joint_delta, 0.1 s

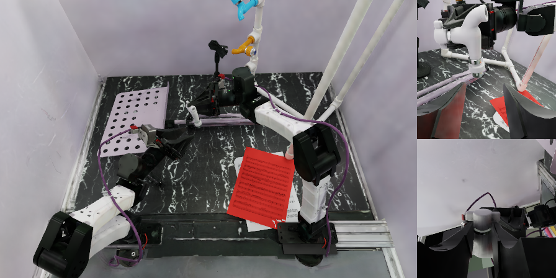R joints 30 111 87 11 -57 94, 354 86 280, 4 99 -14, -27 -12 -95, 21. L joints -24 57 13 61 21 -22, 263 107 255, 66 -69 29, -75 -62 25, 44. Camera -177 19 949, 52 2 -86, 0 -100 -2

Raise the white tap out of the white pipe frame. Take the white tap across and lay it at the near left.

R503479511516499502479 L498498497503498502501
